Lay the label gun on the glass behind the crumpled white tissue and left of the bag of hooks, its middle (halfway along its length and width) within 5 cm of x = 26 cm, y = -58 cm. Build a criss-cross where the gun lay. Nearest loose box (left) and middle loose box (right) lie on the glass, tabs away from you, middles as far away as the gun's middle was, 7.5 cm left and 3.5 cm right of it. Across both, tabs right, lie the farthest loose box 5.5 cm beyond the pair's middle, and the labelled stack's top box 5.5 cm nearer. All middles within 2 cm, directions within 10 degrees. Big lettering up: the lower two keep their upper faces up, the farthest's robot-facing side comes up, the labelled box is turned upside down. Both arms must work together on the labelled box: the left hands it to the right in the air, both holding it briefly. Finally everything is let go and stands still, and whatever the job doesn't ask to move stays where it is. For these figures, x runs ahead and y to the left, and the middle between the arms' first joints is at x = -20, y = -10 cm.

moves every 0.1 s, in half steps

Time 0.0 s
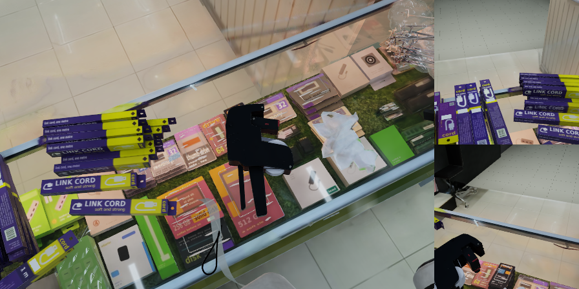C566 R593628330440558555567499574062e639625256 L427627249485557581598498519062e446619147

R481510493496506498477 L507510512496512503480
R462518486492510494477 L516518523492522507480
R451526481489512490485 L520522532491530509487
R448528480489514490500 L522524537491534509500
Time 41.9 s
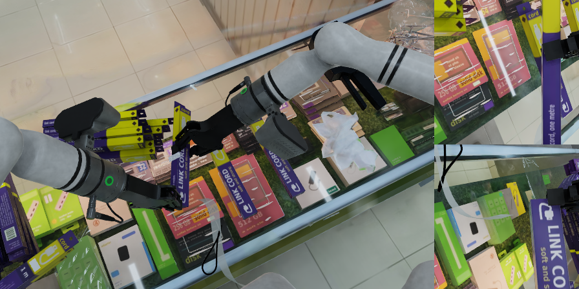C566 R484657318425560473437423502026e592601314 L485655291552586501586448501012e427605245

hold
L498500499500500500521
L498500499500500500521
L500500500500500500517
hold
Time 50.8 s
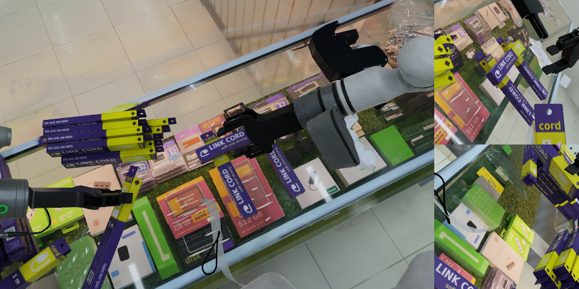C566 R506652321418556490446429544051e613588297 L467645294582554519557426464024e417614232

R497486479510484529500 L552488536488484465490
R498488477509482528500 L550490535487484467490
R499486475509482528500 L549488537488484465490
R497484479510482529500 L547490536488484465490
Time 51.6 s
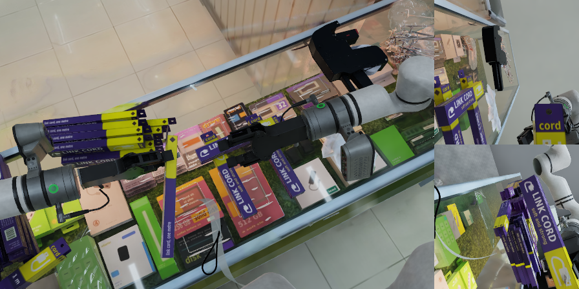C566 R505644311406522472473405517051e619609301 L484640309592518534522403490024e418632229

R498490486507488519500 L523498517494492484490
R500484482511484523500 L523494522493490481490
R499490484506488516500 L519498516494492484490
R499490484506490516500 L517498515495494487490
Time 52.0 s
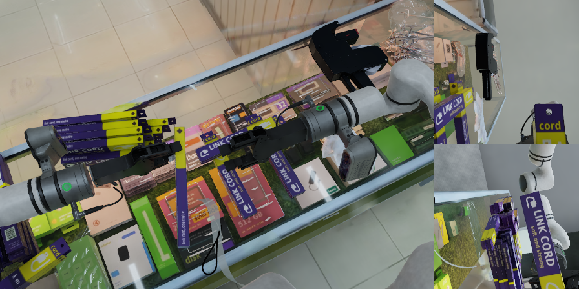C566 R505641308407512465484402509051e618616302 L487639313591509539512401495024e419637228

R501488485509490518500 L515498514495494487490
R500490487507490514500 L516498512496496489490
R500494491504492511500 L512498508497496492490
R500494491505494509500 L512498508497496492490
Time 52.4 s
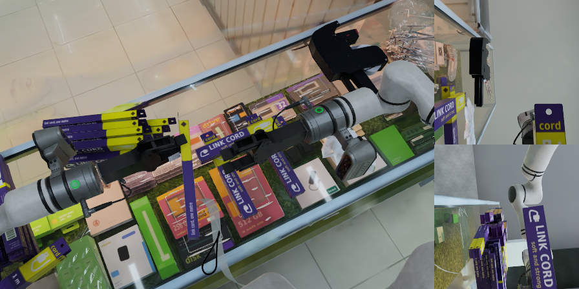C566 R505639306409504460494400504051e616621304 L489638315590504543506400498024e420640227

R500494491506494510500 L512500508497498492490e511522501
R500494491506492510500 L512500508497498492490e513522502
R500494491505494509500 L512500508497496492490
R498496495502496505500 L508502506498498495490
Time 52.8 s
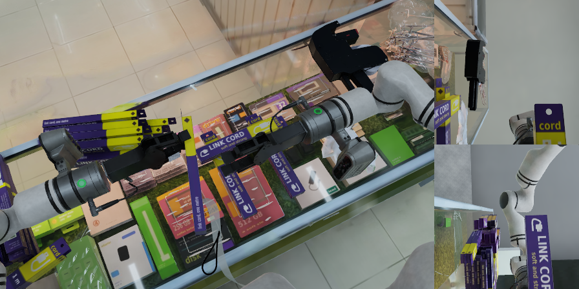C566 R505638304410500456500400500051e614623305 L491638317590501545501400500024e422643227

L504500500
hold
hold
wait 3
R483502494
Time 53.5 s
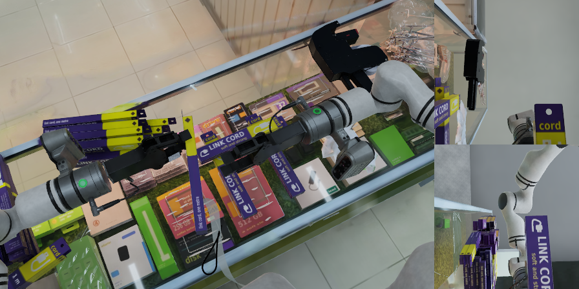C566 R505638304411500455500400500052e614624305 L491638317590500545500400500024e422644227

R465504486
R458502480
R466502484
R476500491
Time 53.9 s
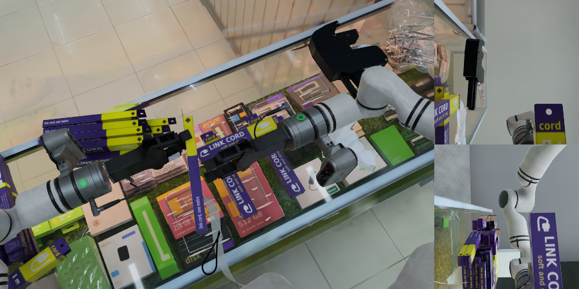C566 R497639301411500455500400500052e611625307 L491638317590500544500400500024e422644227

R480500491
R482500491
R485500490
R488500492
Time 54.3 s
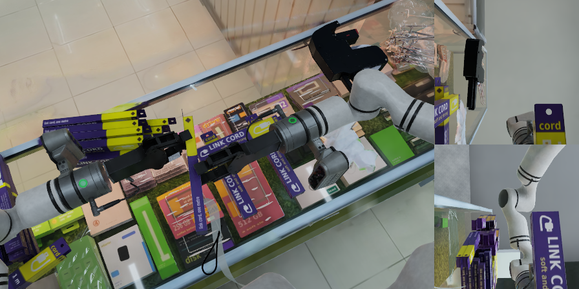C566 R494639300411500455500400500052e610626308 L491638317590500544500400500024e422644227

R488500492
R487500494
R487500494
R488500492
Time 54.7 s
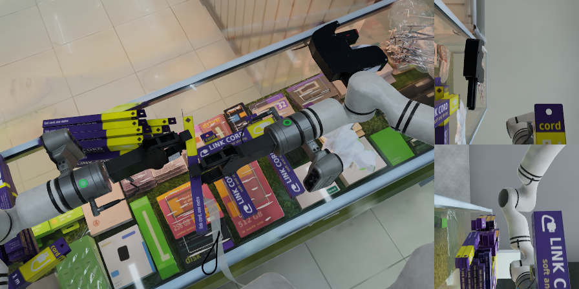C566 R492639299411500455500400500052e609626308 L491638317590500544500400500024e422644227

R494500495498500499460
R499500497498500499460
R500500500500500500461
R500500500500500500471
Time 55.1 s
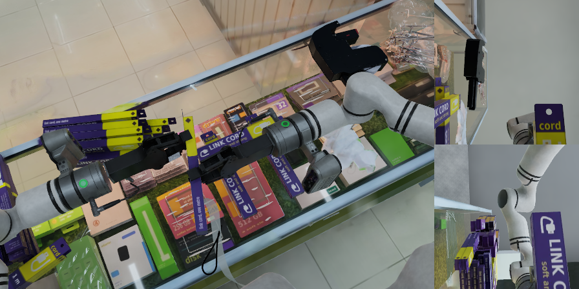C566 R491639298411500455500400501030e608626308 L491638317590500544500400500024e422644227

R500500500500500500471
R500500500500500500471
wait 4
L500500500500500500527
L500500500500500500527
L499500502500500500522
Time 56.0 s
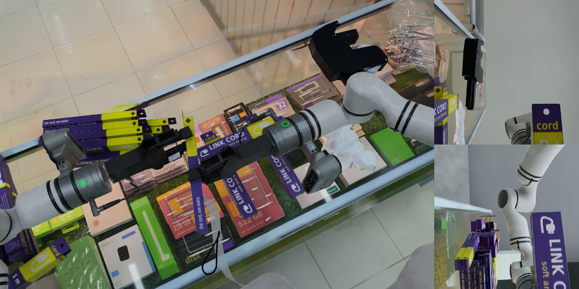C566 R491639298411500455500400501030e608626308 L492638317590500544500400500047e422644227

L499504502499500502505
hold
L499504502
L499504502
L483504494
L467504486
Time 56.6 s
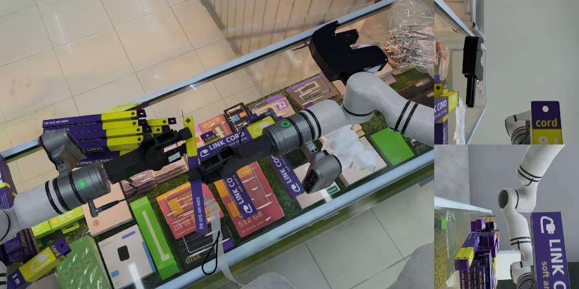C566 R491639298411500455500400501030e609626308 L490637316590500543500400500049e422643227

R505508504495508491490 L455504483
R509516509490514480490 L455506483
R516522512487518472490 L459506485
R519524516488520470490 L462504486
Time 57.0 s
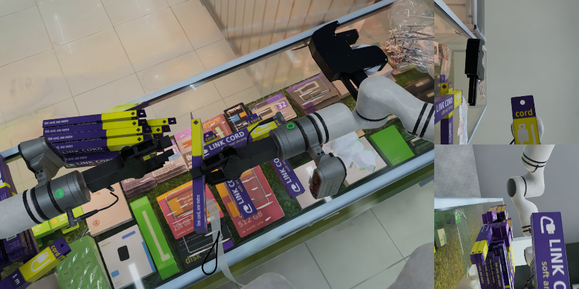C566 R492641300408508462488401508030e613621306 L483638312590500544500400500049e420642224

R521526517486520469490 L466504488
R518526518486520469490 L468504489
R518526518486520469490 L471504491
R519524516488520470490 L475504492
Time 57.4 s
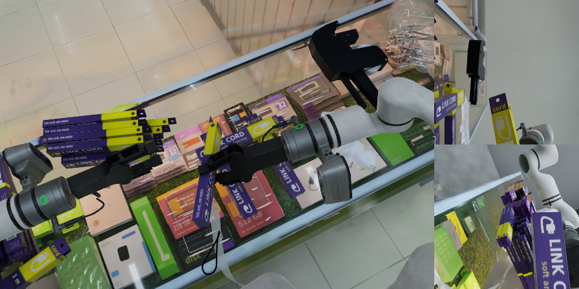C566 R497648303407527475467409525030e618606301 L477638310590500544500400500049e419641223

R520524514488520470490 L484504497
R521522512488520470490 L491502500
R521522512488520470490 L496502500
R521520512488520470490 L496502500
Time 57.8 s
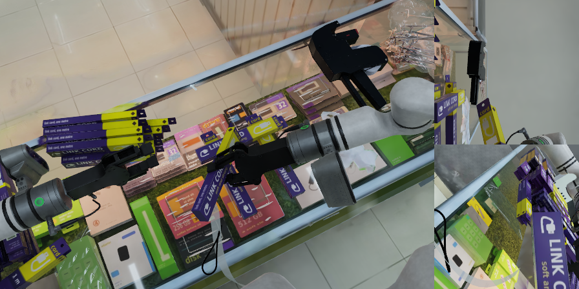C566 R501653305412545484453423542030e617592297 L476638309590500544500400500049e419641223

R522518510490518471490 L497504501
R523518508490518469490 L497502501
R523518508490518469490
R521514508491516472490 L497502501
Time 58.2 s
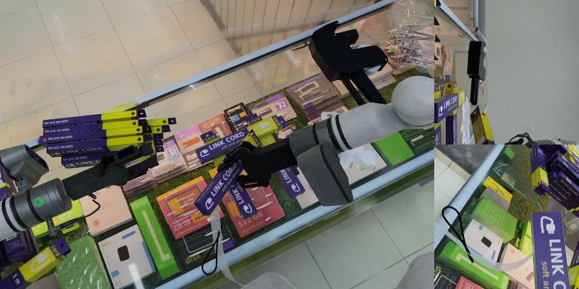C566 R506658307423563491444441558030e612581293 L476638309590500544500400500049e419641223

R523512507490514471490
R525512503490514471490 L497502501
R524512505491514472490 L497502501
R525514503490516471490 L497502501
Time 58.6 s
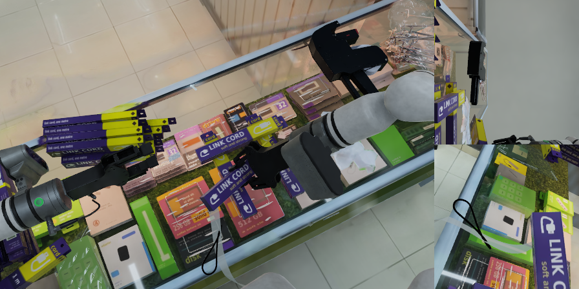C566 R512662308436576492442458570030e608576291 L476638309590500544500400500049e419641223

R525512503490516471490
R526514501490514471490
R528516502488514470490
R529516500485516471490
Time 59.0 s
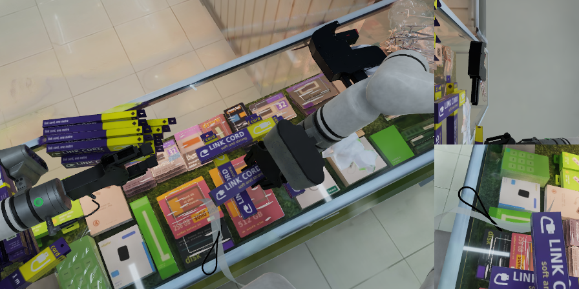C566 R519666309455589491447481583030e601573294 L476638309590500544500400500049e419641223

R527520499487516472490
R527524499487514472490
R521530499491510478490
R513536500493508486490
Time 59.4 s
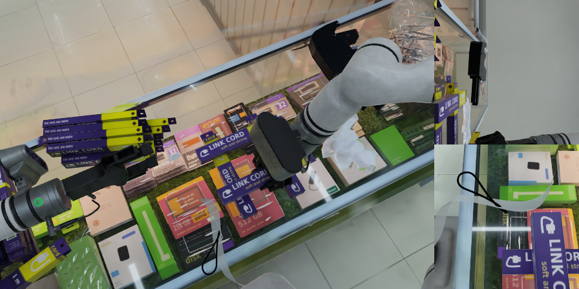C566 R524671309470594487454497589030e594573297 L476638309590500544500400500049e419641223

R507536499495504491490
R504534502
R502532501
R503530499
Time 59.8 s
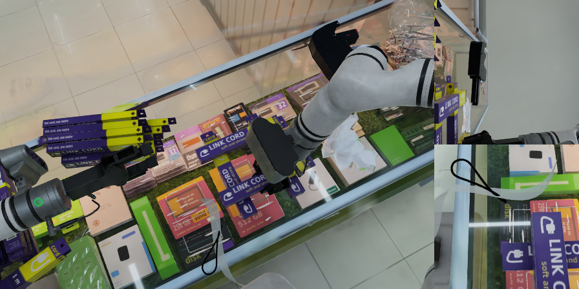C566 R524678309472595487456500590030e591575300 L476638309590500544500400500049e419641223

R501518498500500500519
R501506498500500500519
R501502498500500500516
hold
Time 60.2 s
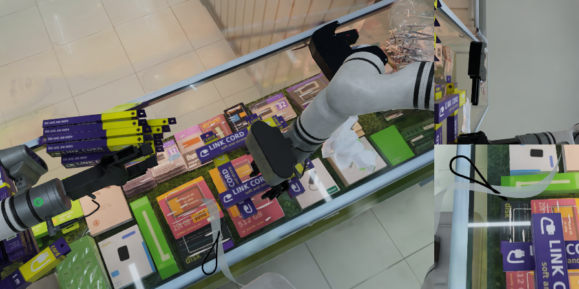C566 R524679309472595487456500590047e591575300 L476638309590500544500400500049e419641223

hold
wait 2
R506478501
R511458501
R510440502
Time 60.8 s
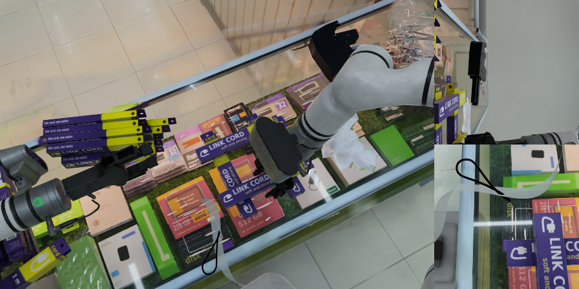C566 R526675309472595486456500590047e593574299 L476638309590500544500400500049e419641223

R513438502
R508458502
R505464503
R506464501
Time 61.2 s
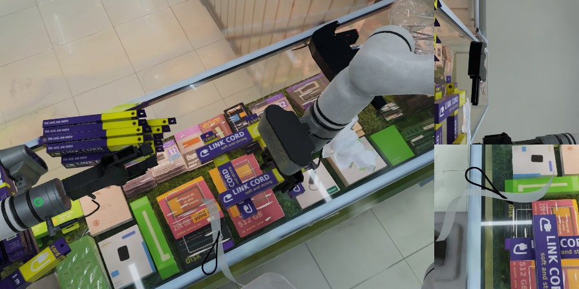C566 R528666309473595486456500590047e596572295 L476638309590500544500400500049e419641223

R504464502
R504472500
R502482501
R500484500
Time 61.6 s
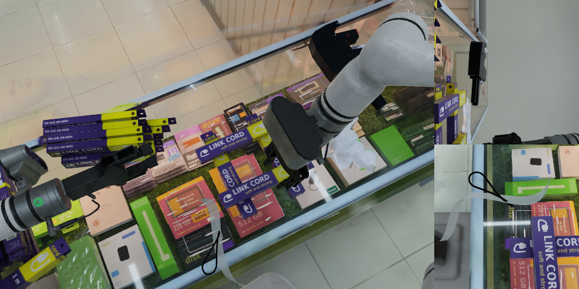C566 R529661309472595487456500590047e597571293 L476638309590500544500400500049e419641223

R500484500
R500484500
R502484501
R503484499
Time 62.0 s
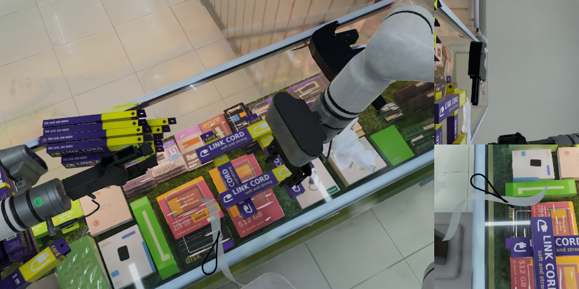C566 R530659309472595487456500590047e598571292 L476638309590500544500400500049e419641223

R501484498
R498490499
R497494501
hold
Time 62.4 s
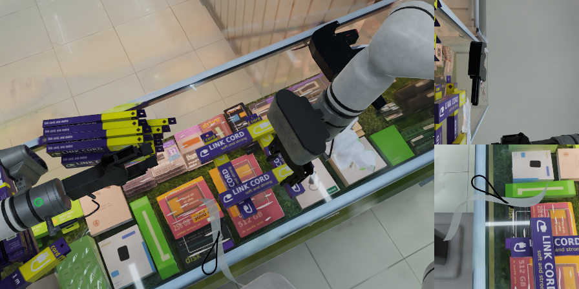C566 R530657309472595487456500590047e598570292 L476638309590500544500400500049e419641223

hold
hold
hold
hold
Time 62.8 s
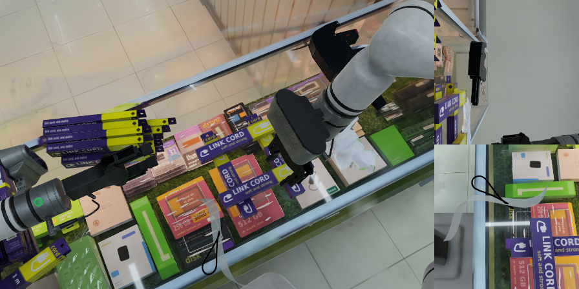C566 R530657309472595487456500590047e598570292 L476638309590500544500400500049e419641223

hold
hold
hold
hold
